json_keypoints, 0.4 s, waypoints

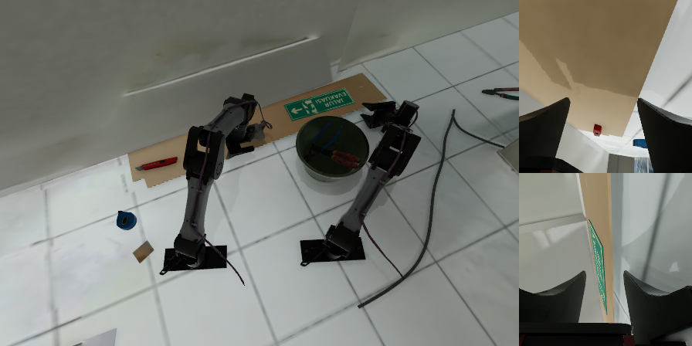R 573 -472 36, 91 17 -38, -37 -9 -92, 50. L 424 125 31, 8 20 -98, -95 -28 -13, 87. Camera -173 11 945, 46 -1 -89, -6 -100 -2
{"right": {"points": [464.0, -492.2, 81.9, 585.9, -468.6, 68.4, 560.1, -474.6, 4.1]}, "left": {"points": [414.7, 100.5, 148.3, 373.0, 109.9, 24.1, 474.6, 140.4, 38.4]}}

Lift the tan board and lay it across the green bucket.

{"right": {"points": [476.9, -483.0, 72.4, 598.6, -459.2, 57.5, 571.7, -463.5, -6.7]}, "left": {"points": [426.0, 106.0, 183.7, 396.0, 118.0, 56.3, 495.9, 147.7, 80.5]}}
